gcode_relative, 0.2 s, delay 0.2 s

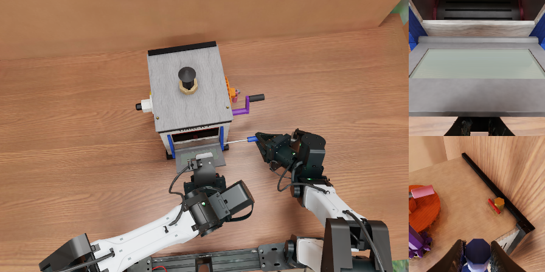R 329 -189 108, 71 55 -44, -51 -4 -86, 16. L 232 -12 143, 69 5 -72, 8 -100 1, 16. Camera 54 -9 947, 34 -2 -94, -9 -100 -1

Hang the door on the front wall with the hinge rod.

T1 G91 G1 X-0.8 Y5.9 Z0.1 A0.0 B0.2 C-0.3 S10.7
T2 G91 G1 X0.0 Y0.0 Z0.0 A0.0 B0.0 C0.0 S0.0
